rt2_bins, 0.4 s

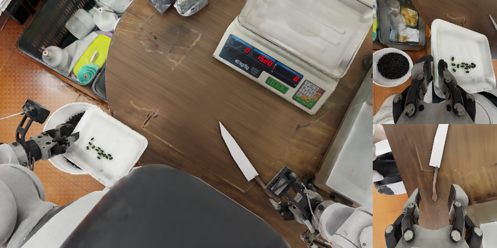R 283 -207 106, 7 51 -86, 97 -23 -6, 60. L 126 349 55, 70 -31 -64, 1 -90 44, 10. Camera 184 16 991, 14 8 -99, 52 -85 0

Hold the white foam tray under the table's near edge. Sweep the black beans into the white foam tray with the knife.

0 128 128 128 128 128 128 128 168 108 128 128 128 128 255
